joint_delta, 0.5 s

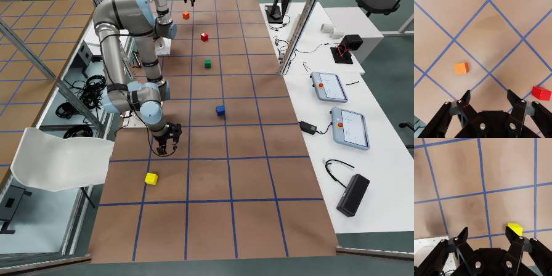R joints 13 -101 123 -112 -89 -70, 214 -713 166, -1 2 -100, -12 -99 -2, 88. L joints -23 -88 -117 -65 90 23, 293 725 169, 0 0 -100, 70 -71 0, 88. Camera 427 -1143 1013, 0 49 -87, 100 -2 -1

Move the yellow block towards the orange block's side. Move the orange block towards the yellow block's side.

R359663456374501367500 L608344561593499545500
